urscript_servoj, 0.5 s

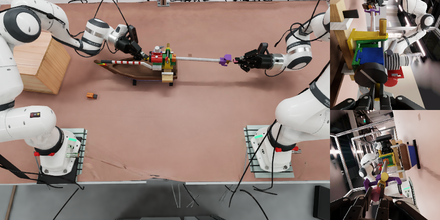R joints -16 32 -4 -136 73 80 -63, 393 -377 157, 1 100 8, -29 8 -95, 17. L joints 10 54 -33 -100 -56 95 50, 408 96 176, -61 -79 4, 4 3 100, 12. Camera -225 8 1027, 37 -1 -93, -2 -100 0
servoj([-0.2773, 0.5542, -0.0681, -2.3727, 1.2762, 1.3939, -1.0941]) # right
rq_move(205) # right
servoj([0.1752, 0.9402, -0.5793, -1.7497, -0.9730, 1.6528, 0.8718]) # left
rq_move(220) # left

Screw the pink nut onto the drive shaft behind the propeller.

servoj([-0.2767, 0.5562, -0.0611, -2.3761, 1.2816, 1.4024, -1.0981]) # right
rq_move(255) # right
servoj([0.1746, 0.9402, -0.5787, -1.7493, -0.9718, 1.6528, 0.8718]) # left
rq_move(255) # left
